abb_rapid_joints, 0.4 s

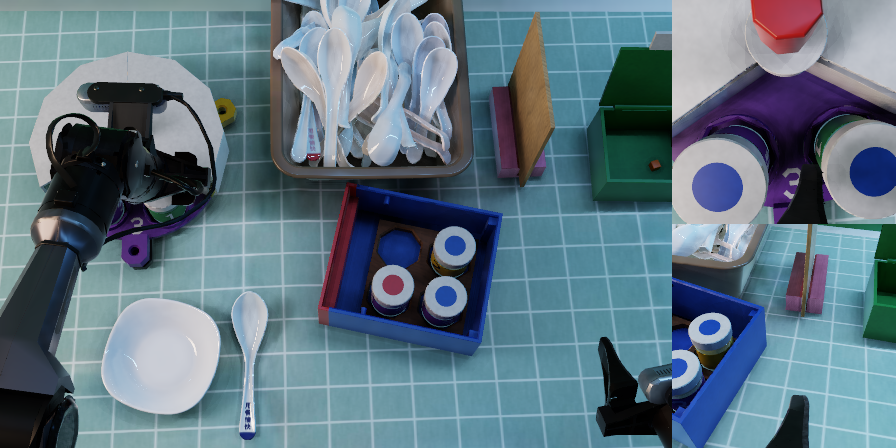R joints 11 33 -17 -2 16 2, 226 -254 191, 87 16 -48, 18 -98 1, 69. L joints -9 108 -82 1 50 -6, 433 237 105, 30 -2 -95, -5 -100 0, 59. Camera 53 40 1034, 33 0 -94, -1 -100 0
T_ROB_R: MoveAbsJ [11.0,32.9,-16.5,-1.7,15.6,1.9], vmax, fine, tool0;
T_ROB_R: g_MoveTo 69.5;
T_ROB_L: MoveAbsJ [-9.1,107.6,-82.1,0.8,50.2,-6.2], vmax, fine, tool0;
T_ROB_L: g_MoveTo 58.8;

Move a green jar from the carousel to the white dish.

T_ROB_R: g_MoveTo 70.5;
T_ROB_L: MoveAbsJ [-9.2,109.9,-77.9,1.0,43.5,-6.4], vmax, fine, tool0;
T_ROB_L: g_MoveTo 59.9;
